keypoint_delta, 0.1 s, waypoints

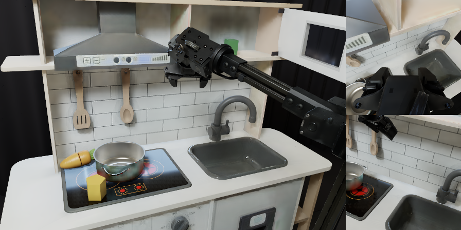R 41 165 623, 8 64 76, 100 -3 -8, 50. Camera 396, 1 37 93, 100 -4 0

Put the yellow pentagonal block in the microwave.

R386549480517560436507574375
